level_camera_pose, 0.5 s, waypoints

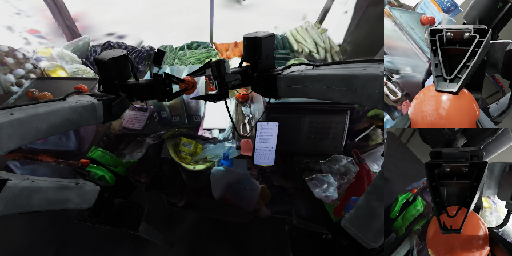R -18 281 378, -99 10 -9, -13 -68 72, 59. L -33 282 382, 98 9 15, 17 -71 -68, 40. Camera 651, -6 77 64, 100 7 0
R495570345401510491487432572059 L492571345598509515517429432040

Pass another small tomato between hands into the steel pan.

R493570346401510494489431571051 L492570346598510515518429432037
